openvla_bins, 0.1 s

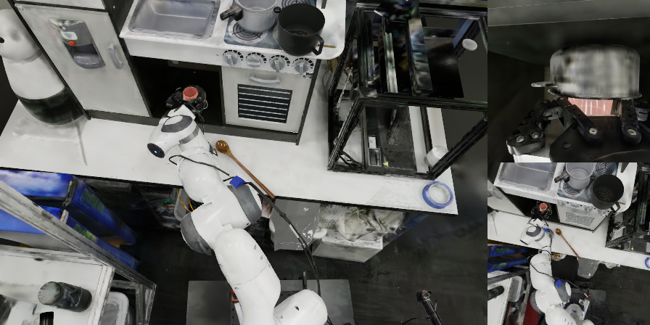R -206 -274 1440, 26 -68 68, -96 -24 12, 63. Camera 1296, 0 -46 -89

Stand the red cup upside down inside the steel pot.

128 128 128 128 128 128 153
